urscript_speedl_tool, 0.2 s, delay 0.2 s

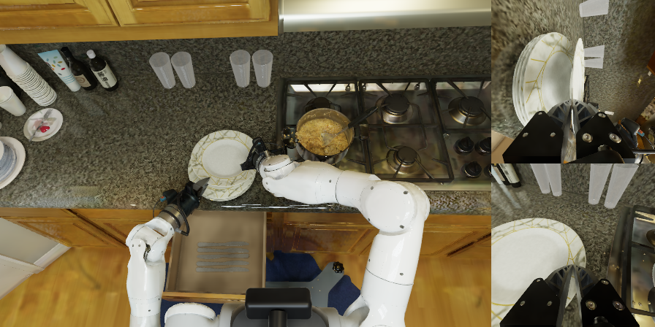R -50 1038 580, -27 71 65, 92 0 38, 0. L -213 1053 490, 47 35 81, 18 -94 30, 3. Camera 1144, -7 88 46, 100 8 0

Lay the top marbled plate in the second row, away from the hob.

speedl(in_tool([0.000, 0.000, 0.000, 0.00, 0.00, 0.00]), a=5) # right
rq_move(255) # right
speedl(in_tool([-0.002, 0.018, -0.014, 0.00, 0.00, 0.00]), a=5) # left
rq_move(255) # left
